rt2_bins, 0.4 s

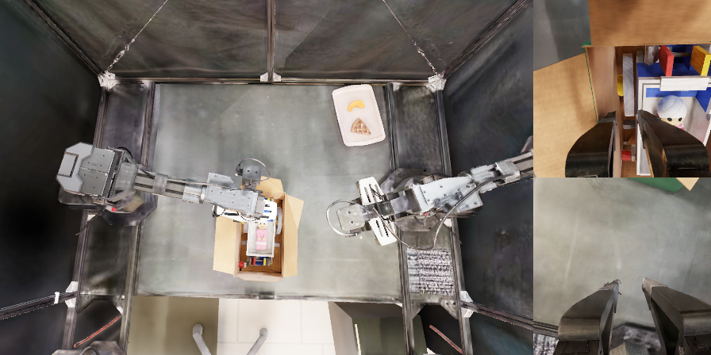R -77 -216 227, -9 30 -95, 96 28 -1, 19. L -72 67 131, -1 10 -100, -5 -99 -10, 18. Camera -144 -1 987, 21 1 -98, 2 -100 -1

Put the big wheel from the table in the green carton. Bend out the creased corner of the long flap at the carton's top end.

0 128 128 128 128 128 128 182 128 125 153 125 129 128 184
